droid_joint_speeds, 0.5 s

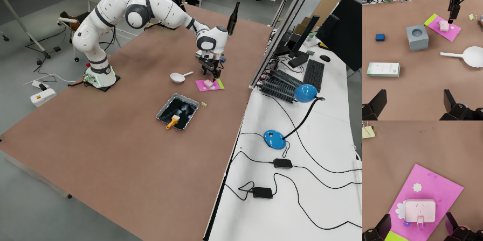R joints 27 49 0 -72 0 122 138, 672 -184 84, 1 0 -100, -94 35 -1, 87. L joints 0 -26 -64 -143 10 156 -61, 306 67 282, 57 -16 -80, -24 -97 3, 87. Camera 853 -1153 867, -20 54 -82, 90 44 7

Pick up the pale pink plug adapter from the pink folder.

[0.02, 0.00, -0.03, 0.01, 0.03, -0.01, -0.01, 0.00, -0.01, 0.01, 0.01, 0.00, 0.03, 0.00, -0.02, 0.01]
